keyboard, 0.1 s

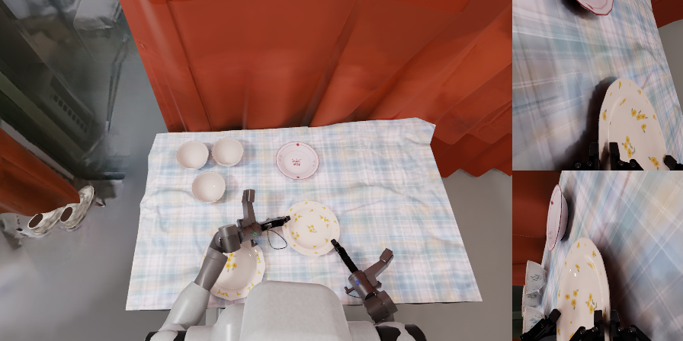R 290 1105 253, -36 37 85, 36 90 -24, 6. L 119 1107 346, 81 43 40, 54 -81 -22, 11. Camera 1141, 0 90 45, 100 0 0

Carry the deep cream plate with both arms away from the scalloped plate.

R> r1 x6 L> x11
